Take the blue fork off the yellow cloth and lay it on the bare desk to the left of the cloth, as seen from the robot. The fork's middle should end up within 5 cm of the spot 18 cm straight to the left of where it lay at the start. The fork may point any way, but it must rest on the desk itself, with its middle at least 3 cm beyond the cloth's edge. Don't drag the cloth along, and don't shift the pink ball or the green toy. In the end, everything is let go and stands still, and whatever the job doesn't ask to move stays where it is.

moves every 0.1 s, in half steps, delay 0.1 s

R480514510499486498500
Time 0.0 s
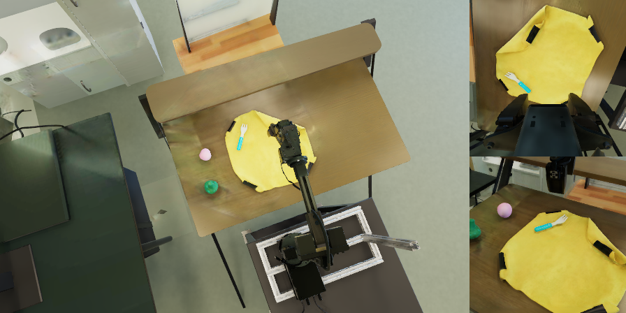C579 R530716301499600507448494585056

R460532512496470498500
R444546519495466499500
R437552519493468497500
R442548516493474497500
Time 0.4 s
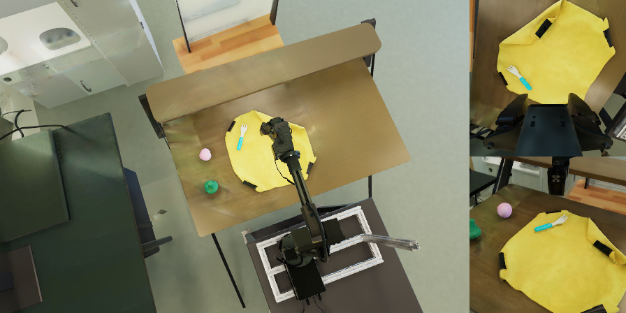C579 R524721304499600506435495576056

R443550513493474497500
R442554516496472498500
R447552513496474498500
R451558511493472497500
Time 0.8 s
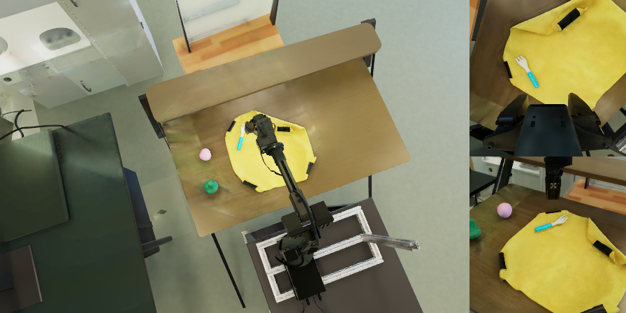C579 R515729309499600505423496564056

R451564511493470497500
R456562508495476496500
R466566502495476496500
R477566500496476498500
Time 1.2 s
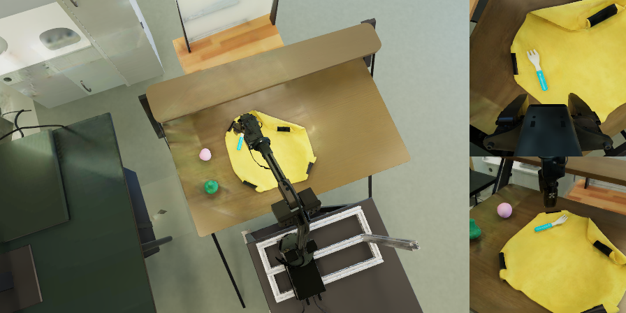C579 R507739312499600504413498549056

R483562499493478497500
R488550495493484497500
R491540493496486498500
R493532492496486498500
